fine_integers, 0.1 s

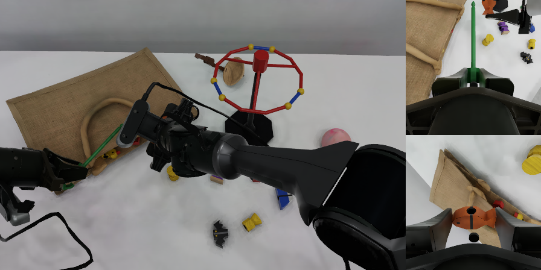R 387 105 122, 63 30 -71, -76 42 -49, 56. L 282 261 133, 30 -62 -73, -61 -71 35, 18. Camera 4 1 698, 54 4 -84, 3 -100 -2
38662,10500,12216,-13676,19381,-1586,5613,28201,26055,13311,23999,-7131,6743,1753

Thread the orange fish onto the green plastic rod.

39790,11332,13561,-15401,17120,-1832,1589,28204,26057,13306,23987,-7132,6736,60
